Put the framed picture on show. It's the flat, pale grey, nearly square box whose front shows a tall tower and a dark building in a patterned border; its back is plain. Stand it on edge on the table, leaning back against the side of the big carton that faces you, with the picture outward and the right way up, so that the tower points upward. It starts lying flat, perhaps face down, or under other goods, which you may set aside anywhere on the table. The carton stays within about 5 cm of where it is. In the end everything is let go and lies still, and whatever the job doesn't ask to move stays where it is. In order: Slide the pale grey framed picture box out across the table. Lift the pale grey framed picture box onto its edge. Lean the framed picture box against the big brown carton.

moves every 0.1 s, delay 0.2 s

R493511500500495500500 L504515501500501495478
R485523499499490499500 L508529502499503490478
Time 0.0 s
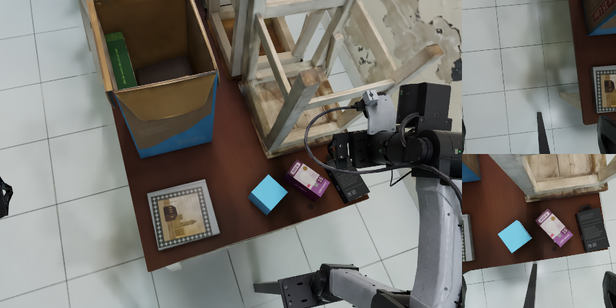C567 R578649322491589544598501518098 L402648289492589544598499521098

R485522499500490499500 L509528502500503489488
R481519500503487499500 L512525504504504487500
R480516502507485499500 L514524507507505486500
R476521500506482499500 L517531507506506483500
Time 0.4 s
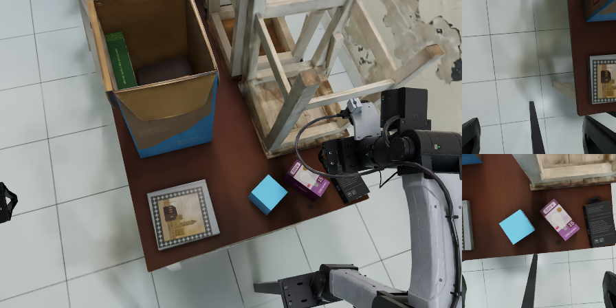C567 R575658321489592537597502524098 L403659288499592538597492522076

R481512502506486500500 L514518507507505487500
R480513504506486501500 L514517509507506487500
R478515504506485501500 L515521510507506485500
R474523501505482501500 L516530508506506482500
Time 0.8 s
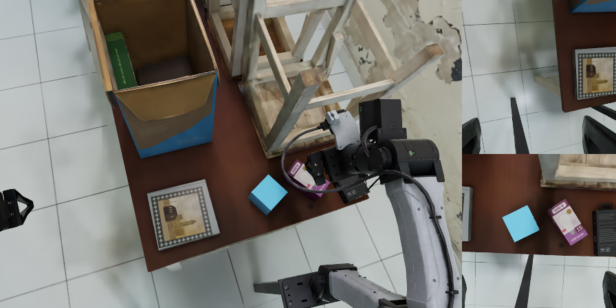C567 R570666320486593535593500537098 L406670288513592537596479520076

R473524501505480501500 L517535508505507480500
R473524502505480502500 L517536510505507479500
R473521503506480502500 L517534511505507479500
R472521503506480502500 L518534510506507479500
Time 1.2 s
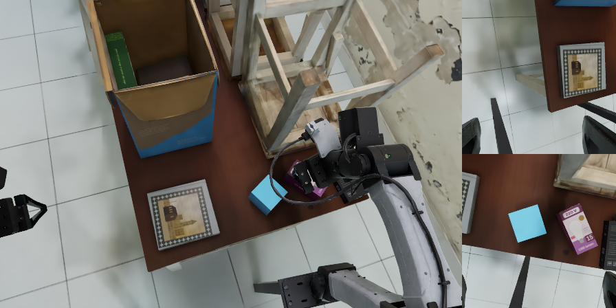C567 R564676319482593531586500551098 L410681289528589537592464517076

R472523504505479502500 L518533510506507479500
R473524503504480502500 L518531509506506479500
R472527504503480501500 L517532509506506478500
R471530503502480501500 L517532508506505478500
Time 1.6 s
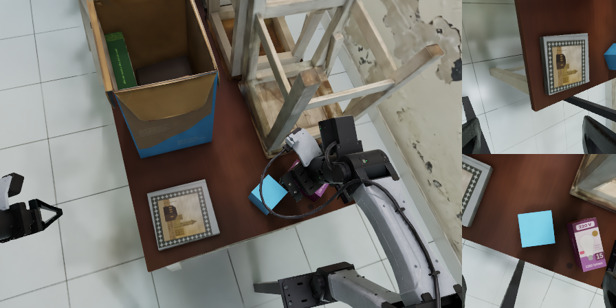C567 R557685319477593529575498566098 L414695290546582534584447514076

R472529503501480501500 L517530507506505478500
R473529502501480502500 L518530507506505478500
R473530502501480502500 L517530508506505477500
R473530501501480502500 L517529507506504478500
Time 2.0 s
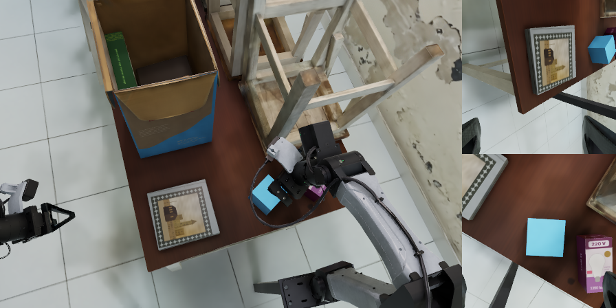C567 R550695319474594523562498579098 L417709291562572532573433511076

R472530500501480502500 L517530505506504477500
R472530500501479502500 L517529506506503477500
R473530500501480502500 L516528506505503477500
R473531499500480502500 L513527510506502478500
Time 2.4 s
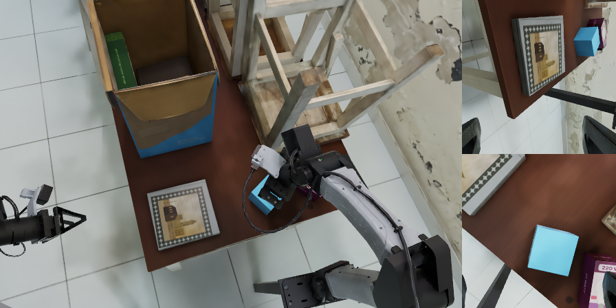C567 R544705318471594517546498589098 L422723291576559527560420508076

R473531498500480502500 L512525512507502478500
R472531498500480502500 L513525510506501478500
R472532497500480502500 L516525506503501476500
R473532496500480502500 L518523503500501475500
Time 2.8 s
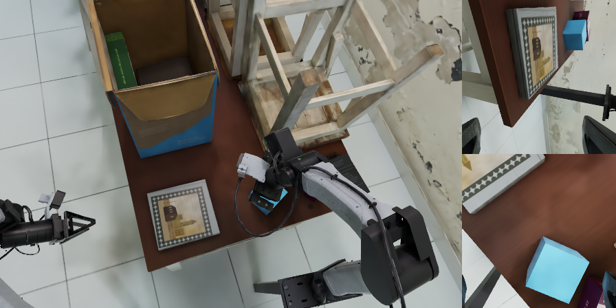C567 R537715319470595511530498596098 L425737293586545525545411504076

R473532496499480502500 L520523503499502474500
R480521497499485502500 L517508501498500479500
R477523498499484502500 L516504500497500480500
R473524501500482503500 L515503500495499479500
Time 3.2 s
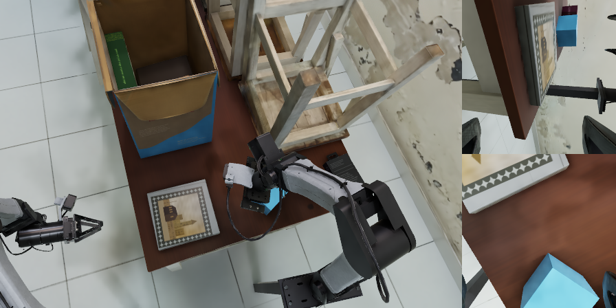C567 R531727317470595504512500599098 L428752294593529521530405499076

R470527501500481503500 L514509503494499479500
R469530500500481503500 L514501498492498482500
R470527501500482503500 L511486497491498486500
R470525502500483503500 L505478501492497490500
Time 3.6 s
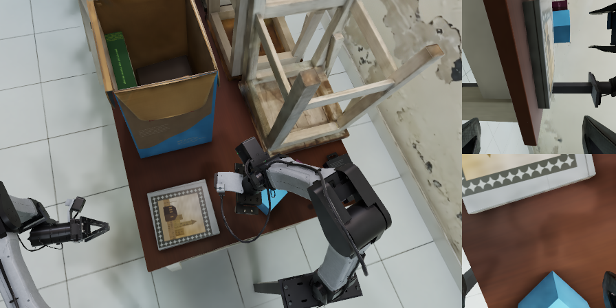C567 R525738316472596497495502600098 L431762294597515518517401495076

R474520502500486503500 L502481504493496492500
R480517500500489503500 L502483503493496493500
R484514499499491503500 L502484503493497493500
R486513499498493503500 L503486502493497493500
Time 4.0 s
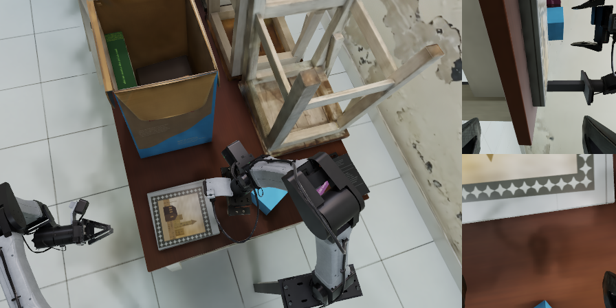C567 R520745317473596494483501598098 L432760294597513518514401496076

R487512498498494503500 L502488501493498494500
R488510498498494503500 L502491500494499496500
R488509497498494503500 L502494498495500497500
R488509497498495502500 L502497498496501498500
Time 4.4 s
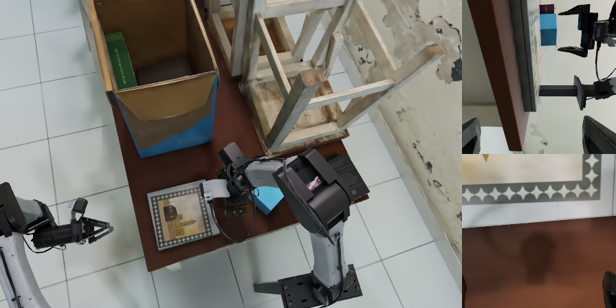C567 R518749317473596494478500597098 L432758295597509521510401498076

R489509496498495502500 L501498498
R490508496497496502500
R492505496497497502500 L500502499
R492503497497497502500 L500502499
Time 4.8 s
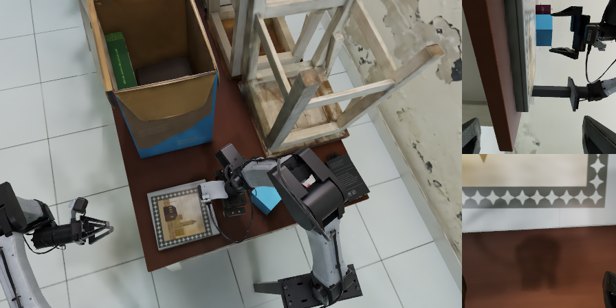C567 R517752317473596493475500597098 L433756295598508521507400502076

R493501497497497502500 L500502499
R493501496497498502500 L500502498
R494502495497498502500 L500502498
R494502494497498502500 L500502498
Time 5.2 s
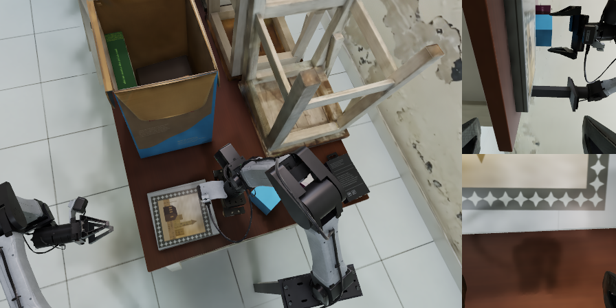C567 R516752318473596493474500597098 L432756295598508521508400502076

R495502495497498502500 L500502498
R496501496 L501502498
R498500498 L501502498
L500502498
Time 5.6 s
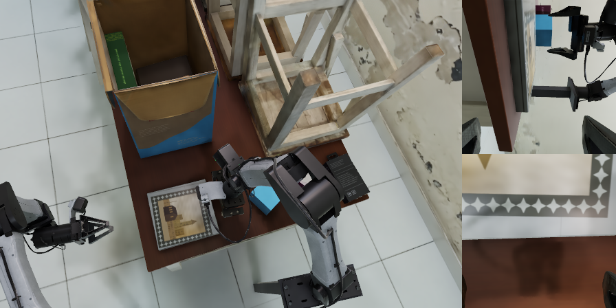C567 R515753317472596491473501596098 L432756295598508521508400502076

L500501498
hold
hold
hold
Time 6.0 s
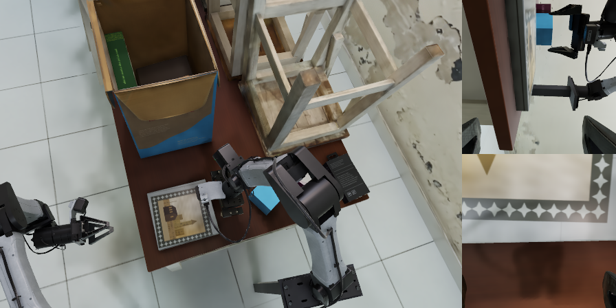C567 R514753317471595491472501596098 L433756294598508520507400503076

hold
R503513499 L502504501
R505525498 L505507502
R504532498 L509512503
R502531500 L513516504
R497524502 L516518507
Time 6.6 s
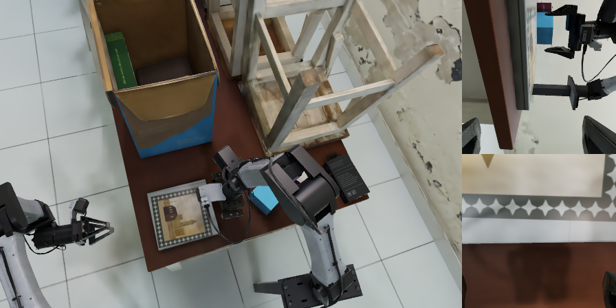C567 R516759315473595488472504596098 L434758294598508519507400504076

R493519504503500501500 L518518510502499500500
R486511503503500502500 L519515512503498500500
R480504502503500502500 L519512513503497500500
R472500498503501501500 L516507512503496500500
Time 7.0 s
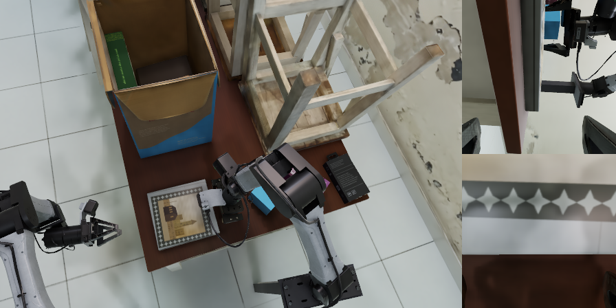C567 R515766314473595487471505596098 L439762294598508516507400504076

R468499495502503500500 L513505511502495500500
R465500492501504500500 L508502508502495500500
R465500491500505500500 L503500509502495500500
R477501495500506499500 L499498510503496500500
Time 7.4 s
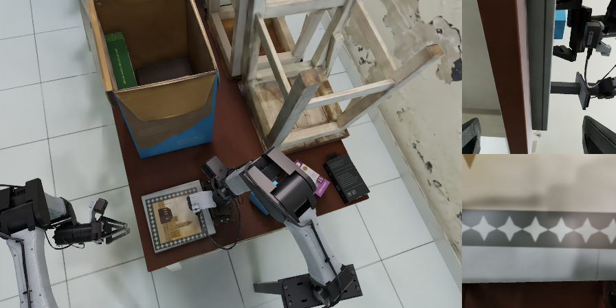C567 R507766313472595489468502595098 L444765295599509515508400504076

R481501496500506499500 L498497512504496500500
R484501496500506498500 L498496512504496500500
R482501496500505498500 L498496511504496500500
R486501497500505498500 L498496510504497500500
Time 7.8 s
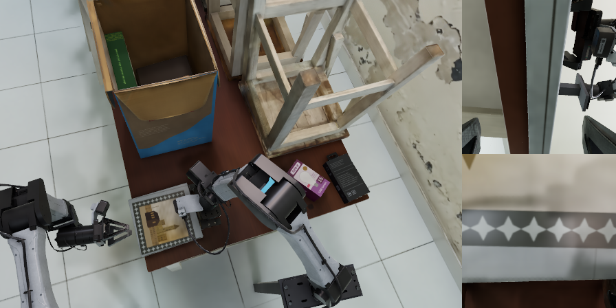C567 R497766310470595489468501595098 L445766294598509515508400505076

R490501497500505498500 L499496508503498500500
R494502497499505498500 L499496506
R494502497499504497500 L499496505
R493502497500504498500 L499497504
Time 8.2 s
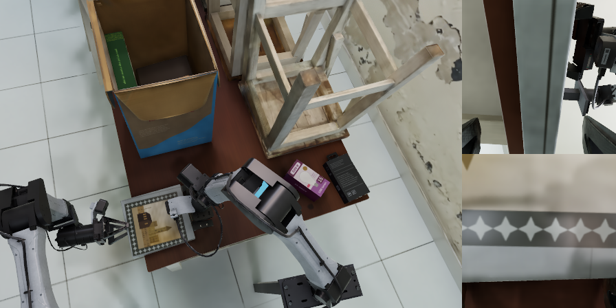C567 R492766309470595490469500595098 L445766296598508519507400504076

R493501497500504498500 L499497503
R493501497500504498500 L499498502
R493501498500503498500
R496501498500503498500
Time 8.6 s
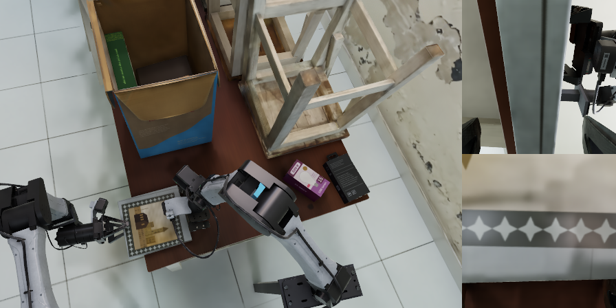C567 R489766308470595490470500595098 L445765297598508519507400503076

R499501499500503498500
R501502500500503498500
R502502500500503498500
R502502500500503498500
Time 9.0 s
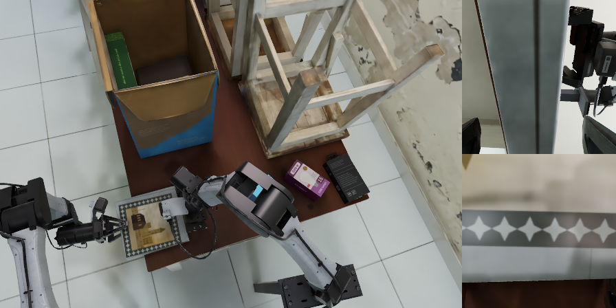C567 R488766308470595490470500595098 L445765297598508519507400503076

R502502500500503498500
R502502500500503498500
R501501500500502498500
hold
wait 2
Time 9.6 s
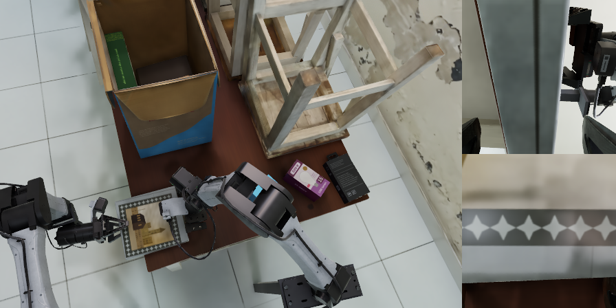C567 R488766308471595491472501596098 L445765297598508519507400503076

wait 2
L503499501
L505499502
L505499502
L503499502
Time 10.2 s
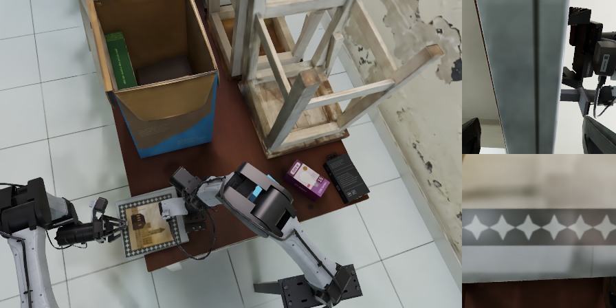C567 R488766308471595491473501596098 L445765297598508519508400502076

L501499501
hold
hold
hold
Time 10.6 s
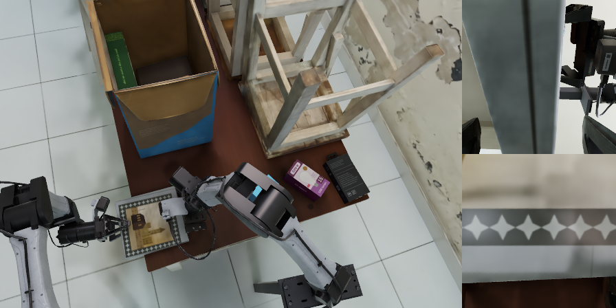C567 R488766308472595491473501596098 L446765297598508518508400500076

hold
L500499502
L500499502
hold
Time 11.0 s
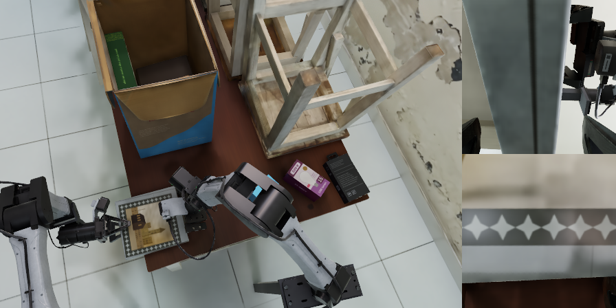C567 R488766308472595491473501596098 L446765297598508518508400502076

hold
hold
hold
R506495502500500500478 L500499499500500500460
